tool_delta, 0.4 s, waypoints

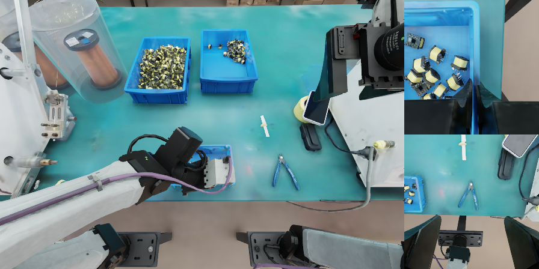R 268 242 227, 0 88 48, 100 -1 2, 86. L 4 512 116, 66 75 1, 1 0 -100, 4. Camera 550, -1 87 49, 100 1 0

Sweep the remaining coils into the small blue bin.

R499500501500499500501 L496502502498500500542
